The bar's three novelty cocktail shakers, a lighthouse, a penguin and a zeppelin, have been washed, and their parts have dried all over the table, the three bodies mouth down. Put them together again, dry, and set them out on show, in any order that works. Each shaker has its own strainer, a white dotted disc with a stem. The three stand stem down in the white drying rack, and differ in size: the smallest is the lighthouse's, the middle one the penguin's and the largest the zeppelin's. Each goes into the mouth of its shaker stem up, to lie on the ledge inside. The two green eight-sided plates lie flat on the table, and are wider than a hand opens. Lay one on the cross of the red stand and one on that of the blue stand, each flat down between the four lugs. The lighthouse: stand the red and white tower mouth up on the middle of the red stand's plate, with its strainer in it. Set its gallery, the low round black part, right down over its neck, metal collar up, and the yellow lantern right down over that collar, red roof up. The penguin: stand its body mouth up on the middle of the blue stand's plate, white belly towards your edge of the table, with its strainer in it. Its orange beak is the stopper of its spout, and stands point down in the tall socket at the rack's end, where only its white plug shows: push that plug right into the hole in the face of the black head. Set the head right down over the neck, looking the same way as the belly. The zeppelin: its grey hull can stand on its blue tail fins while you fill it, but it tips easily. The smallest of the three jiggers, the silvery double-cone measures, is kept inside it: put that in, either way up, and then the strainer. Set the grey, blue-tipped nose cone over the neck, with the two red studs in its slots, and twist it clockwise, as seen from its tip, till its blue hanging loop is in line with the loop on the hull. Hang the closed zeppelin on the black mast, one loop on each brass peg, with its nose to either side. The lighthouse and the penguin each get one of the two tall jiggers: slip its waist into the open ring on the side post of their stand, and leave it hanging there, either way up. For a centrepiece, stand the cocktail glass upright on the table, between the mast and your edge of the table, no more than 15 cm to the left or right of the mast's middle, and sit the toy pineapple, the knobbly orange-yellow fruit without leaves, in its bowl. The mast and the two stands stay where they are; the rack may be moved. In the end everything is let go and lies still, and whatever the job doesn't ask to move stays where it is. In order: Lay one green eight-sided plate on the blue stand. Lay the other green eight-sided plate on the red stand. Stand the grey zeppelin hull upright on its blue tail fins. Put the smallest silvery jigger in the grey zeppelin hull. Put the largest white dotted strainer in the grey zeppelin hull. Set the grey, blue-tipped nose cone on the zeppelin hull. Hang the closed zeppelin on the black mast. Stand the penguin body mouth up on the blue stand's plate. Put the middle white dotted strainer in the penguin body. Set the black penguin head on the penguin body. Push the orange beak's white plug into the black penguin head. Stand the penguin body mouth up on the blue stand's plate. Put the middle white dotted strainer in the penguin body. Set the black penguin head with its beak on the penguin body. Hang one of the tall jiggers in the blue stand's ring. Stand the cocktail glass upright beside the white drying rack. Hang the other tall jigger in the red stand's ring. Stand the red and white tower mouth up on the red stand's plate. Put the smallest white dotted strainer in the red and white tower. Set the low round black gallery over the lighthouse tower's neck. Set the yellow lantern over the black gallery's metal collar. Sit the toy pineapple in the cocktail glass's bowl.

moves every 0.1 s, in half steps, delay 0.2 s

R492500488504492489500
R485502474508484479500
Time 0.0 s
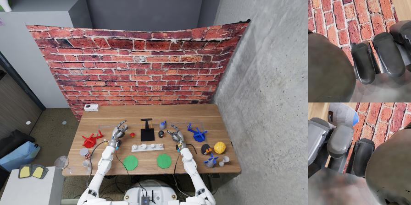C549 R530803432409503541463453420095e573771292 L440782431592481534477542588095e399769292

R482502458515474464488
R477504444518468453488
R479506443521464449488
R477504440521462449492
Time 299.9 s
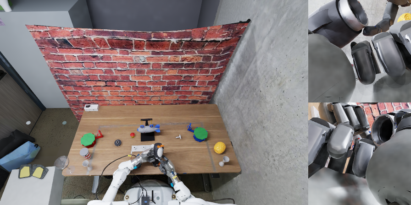C549 R505785362411464528505431428044e603750271 L501779370571439464569549554093e416779275

L458534524
R499502506510494490490 L457518542501492504500
R497504514522488480490 L453504560504484509500
R505502536540482463490 L447486579508476512500
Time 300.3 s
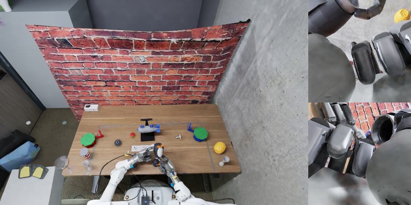C549 R504786361410465525505432427044e603750272 L493785375572440466567550555093e415778279

R509498555551476451490 L444480593507472514500
R519496567554476446490 L454478576508476512500
R522494570556476446490 L464480556506482509500
R526496573554476444490 L482490527503492505500
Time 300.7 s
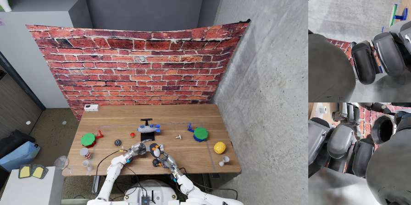C549 R504787368400491501503458410044e603748279 L482783392582448477552552568093e413777283

R530498575550476443490 L492494509
R537496579549476441490
R541494580549476441490
R548492583545478438490e501474547
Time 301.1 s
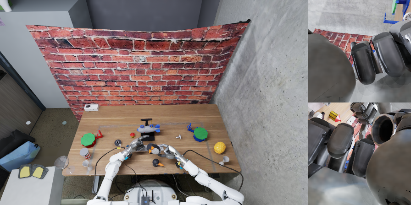C549 R507790378407535485512489401044e604744289 L480781395584450479548552570093e412777284

R552490586543480437490
R560484588541480437490
R564486587540482435490
R574482587536484434490
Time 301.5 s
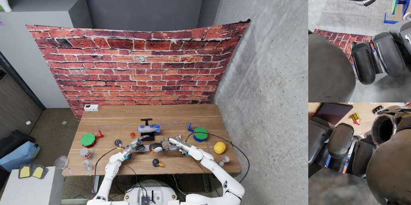C549 R517793391437577486530508405044e604738298 L480781395584450479548552570093e412777284

R581478584534486433490
R591474582532490431490
R595470576530494433490
R596466569527496438490
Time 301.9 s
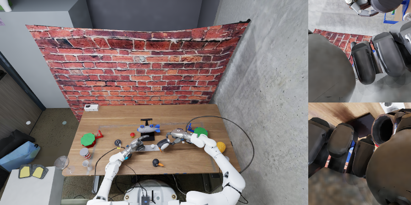C549 R534794406485599502546509412044e605731305 L480781395584450479548552570093e412777284

R598464561525498440490
R600464551522502443490
R599466543521504447490
R601470533520506451490
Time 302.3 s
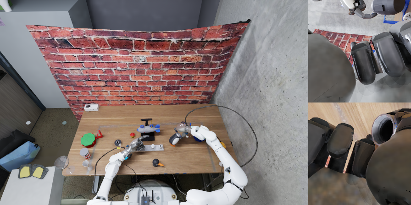C549 R556790418530594518549501413044e606724308 L480781395584450479548552570093e412777284

R605470527519508455490
R605474526519510459490e508500483
R607478524518512461490e506506483
R605488524519512465490
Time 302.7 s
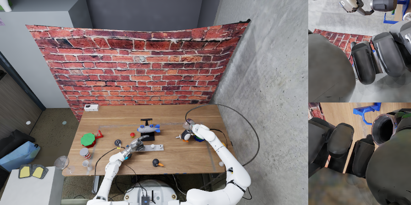C549 R579785424561574527544497410044e607721306 L480781395584450479548552570093e412777284

R608496522519512467490
R587504516515510475490
R566510507512508482490
R532508502506504491490
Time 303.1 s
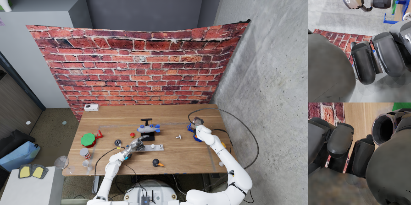C549 R599783429579554530536500407044e608722303 L480781395584450479548552570093e412777284

R513504498
hold
hold
hold
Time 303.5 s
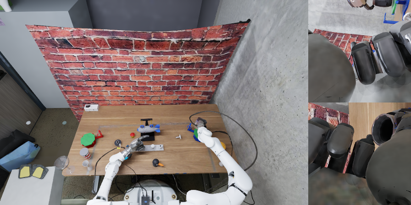C549 R603784429581550530535501406044e608723302 L480781395584450479548552570093e412777284

R502504502
R502508502502500500490
R500514500
R498516500502498500490
R500514500
R500510498
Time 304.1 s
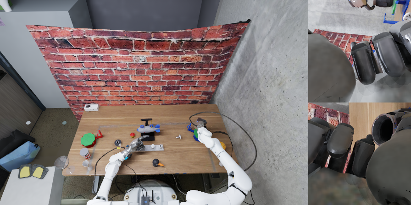C549 R603786430581549531535502406044e608724302 L480781395584450479548552570093e412777284

R502508498
R500508500e496518497
R500508498500500500528e496518497
R499508496500500502528
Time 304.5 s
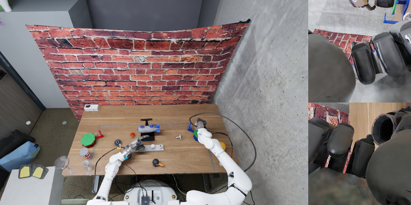C549 R604787430581549532535503407044e608725302 L480781395584450479548552570093e412777284

R499508496498500502521
hold
hold
hold
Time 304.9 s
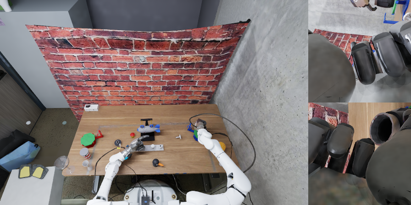C549 R604788430581549532535502406065e608726301 L480781395584450479548552570093e412777284

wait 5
R491494496 L503490496513500509500
R483490492 L505480495523498517500
R467480489 L506462491541498529500
R460474486 L507452487556496538500
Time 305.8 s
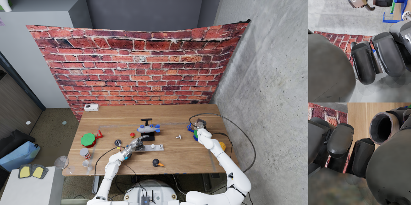C549 R602787429581550531535502406065e608726301 L480780395587457476544550575093e411776284

R453476488502500502500 L507446487561496539500
R453480488e496514499 L507444485559498539500
R447500499502504513500e486530507 L508446483560500537500
R441520508500506520500 L506444481562500535500
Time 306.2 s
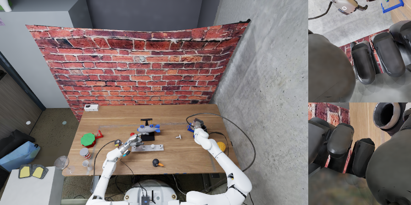C549 R595783427581550531534503406065e608726301 L481773392595491469532530590093e406775284

R438536512498510528500 L503454484549500528500
R436540512497512534500 L502462488539500520500
R436542512497512534495 L503480495520500510500
R439544510495510534495 L502490498506500501500
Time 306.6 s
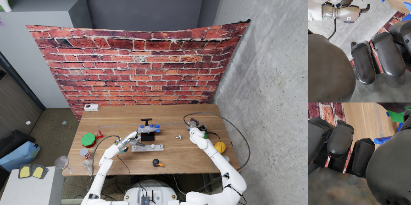C549 R581788428571565526527508404065e604734304 L482763389592527473529499596093e401772286

R442548506493512533500
R446548505495514534500
R453560501494516531500
R462570494490518529500
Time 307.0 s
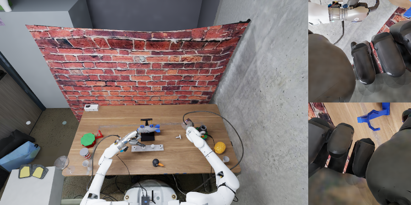C549 R569796430555581518517510402063e598741308 L482763388592528473529497596093e400772286

R457578489488516530500
R447580489488516530500
R453568488489514524500
R462552488490510518500
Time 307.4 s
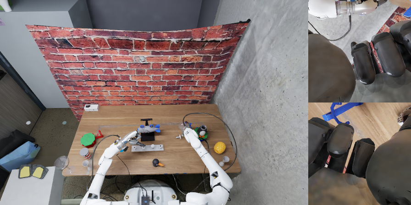C549 R560810429538592506504505400063e592748309 L482762389592528473529496596093e400772286

R481528494496504509500
R496512497
R502504498
R502502498
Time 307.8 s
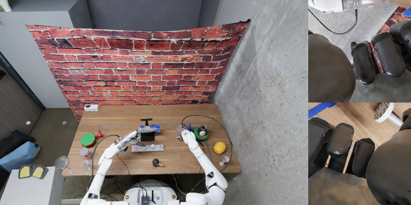C549 R555816428530595501500501400063e589752310 L482762389592528474529496596093e400772286

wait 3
R510522500501502496500
R518542500503502495500
R515550495
R509546494
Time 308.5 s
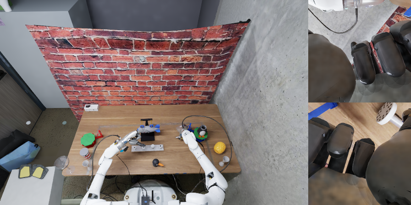C549 R557820429532595503499503400063e588752309 L482762389592528474529496596093e400772286

R507530497
R503518496
R498510498498498500460
R496506499498498500460
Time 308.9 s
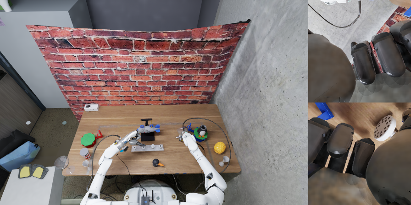C549 R559826428532595502498503400063e587753309 L482762389592528473529496596093e400772286

R496502499500500500468
R496500499500500500469
R496502499500500500469
R496502499500498500469
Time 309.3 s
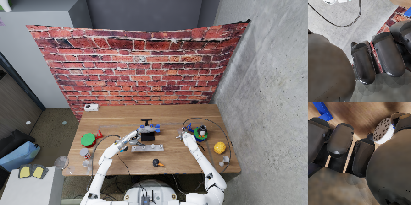C549 R559826428532595502498502400035e587754309 L482762389592528473529496596093e400772286

R496494499
R498486500
R500476500
R500468502
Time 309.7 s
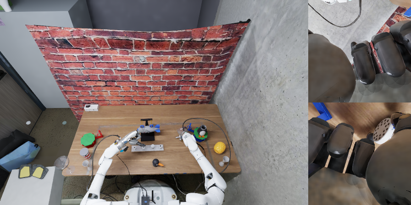C549 R559826428532595501499502400035e588753309 L482762389592528473529496596093e400772286

R501464504
R501464506
R503476507
R503488505
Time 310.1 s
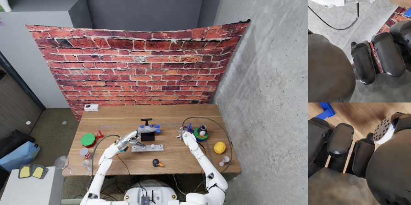C549 R558821427532595501500501400035e589752309 L482762389592528473529496596093e400772286

R502494502
R502496502
R502496502
R502496502
R502496502
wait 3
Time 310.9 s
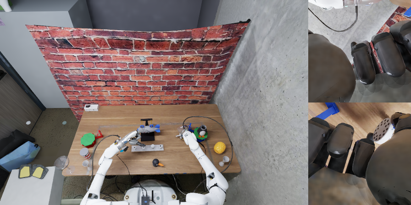C549 R559819428532595502499502400035e589752309 L482762389592528473529496596093e400772286

R485492495498502508490 L479476504500500500460
R470484488497504514490 L460454508502500500460
R447474479495504524490 L454478515502500502467
R426466473491504533490 L460514516502500502483
R422460472491502535490 L477524512500498502495
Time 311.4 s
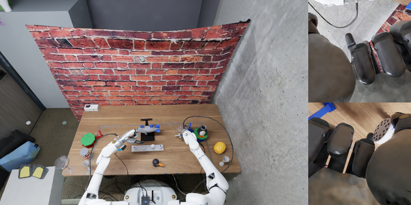C549 R553816426523597499497500400035e589752308 L477756390592528473529495596042e398771287

R424456472493502535490 L489512506
R425456468491504535490 L496502501
R425458466489504534490
R426456464489502534490
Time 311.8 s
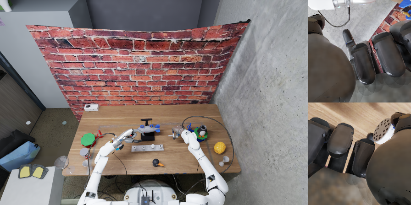C549 R537807420497600492495492400035e589754306 L474759391592528474529496596034e398770288

R428454463487500534490
R428454461487500534490
R430452463487500532490
R431452459485500532490
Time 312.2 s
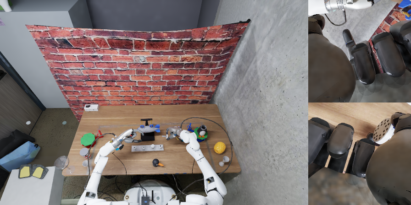C549 R522797412472595483498482402035e586758304 L474759391592528474528496596034e398770288

R431450459485500534490
R433450456483498533490
R434450454483498531490e485514495
R436448454483498531490
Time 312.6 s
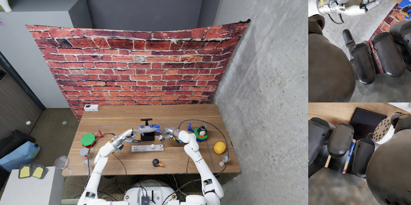C549 R508787404451583472504470405035e583761302 L474759391592528474528496596034e398770288

R436448452481496531490
R439446449479494531490
R441444447480492529490
R456456456483492521490
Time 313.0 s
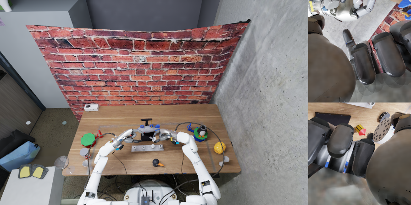C549 R495776394436565460514459410035e579764301 L474759391592528474528496596034e398770288

R468468467489494516490
R485484485494498509490e504498501
R495496495e510494502
R502504498
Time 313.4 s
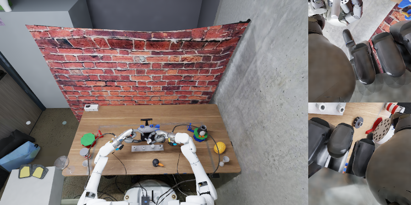C549 R488769387430554453523454414035e576766301 L474759391592528474528496596034e398770288

hold
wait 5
L515504499498502500500
L525508497498504500500
L529506496
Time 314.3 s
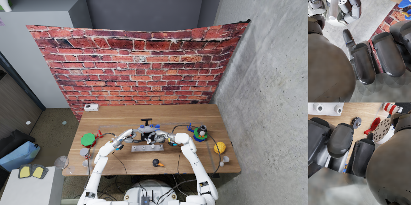C549 R488769387430553452523454414035e577766301 L474760391592529474529496596034e398770288

L521504498498504500500
L515502497
L515502497
L517504495
